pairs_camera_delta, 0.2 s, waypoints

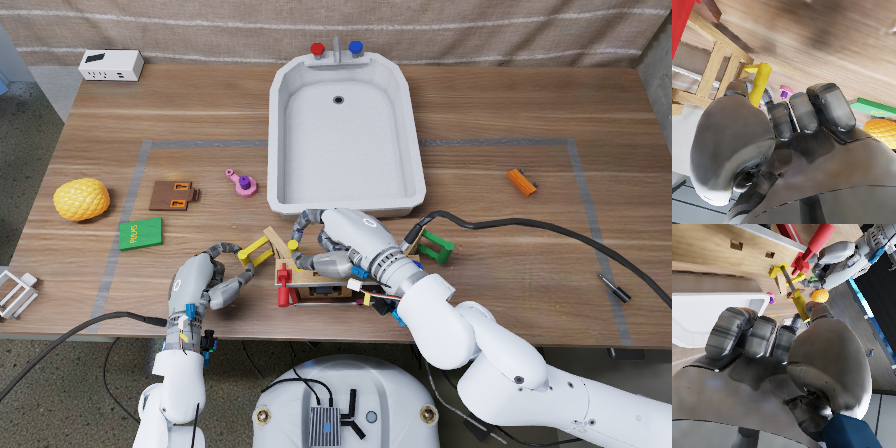R -63 37 680, -69 30 66, -4 89 -44, 14, tips -45 -150 231, -44 -170 231, -20 -142 134, 1 -143 131, 21 -149 123. L -171 70 836, 56 -11 82, -63 -70 34, 15, tips -62 153 217, -62 178 218, -32 149 122, -11 150 120, 9 156 112. Camera 845, -1 -46 -89

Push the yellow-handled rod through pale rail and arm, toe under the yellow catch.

R: position x=-1 y=+6 z=+10 rotation rx=+0.1 ry=+0.3 rz=+1.3 grip=-14 thumb thumb_x=-1 thumb_y=+1 thumb_z=+0 index index_x=+0 index_y=+0 index_z=+0 middle middle_x=+0 middle_y=+0 middle_z=+0 | L: position x=+0 y=+0 z=+0 rotation rx=-0.1 ry=+0.0 rz=+0.0 grip=-15 thumb thumb_x=-1 thumb_y=-1 thumb_z=+0 index index_x=+0 index_y=+0 index_z=+0 ring ring_x=+0 ring_y=+0 ring_z=+0
